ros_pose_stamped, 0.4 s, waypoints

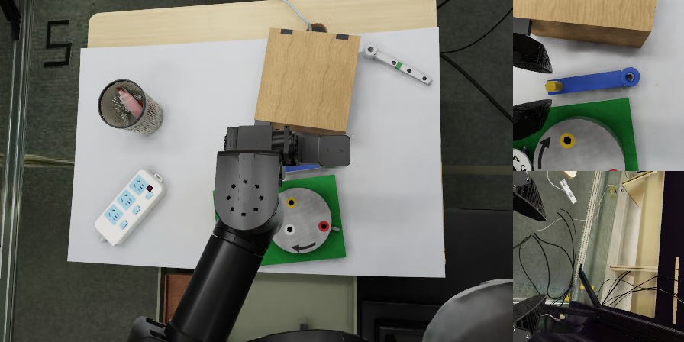R 486 -335 195, 79 22 -57, 27 -96 0, 92. L 243 314 54, 0 0 -100, -100 1 0, 34. Camera 147 216 865, 10 17 -98, 3 -99 -17
right_pose: {position: {x: 0.4860, y: -0.3352, z: 0.1952}, orientation: {x: -0.878, y: -0.121, z: -0.459, w: 0.064}}
right_gripper: {position: 0.0924}
left_pose: {position: {x: 0.2427, y: 0.3138, z: 0.0537}, orientation: {x: -0.705, y: 0.709, z: 0.000, w: 0.003}}
left_gripper: {position: 0.0341}

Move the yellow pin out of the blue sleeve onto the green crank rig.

left_pose: {position: {x: 0.2424, y: 0.3124, z: 0.0434}, orientation: {x: -0.705, y: 0.709, z: -0.001, w: 0.000}}
left_gripper: {position: 0.0335}
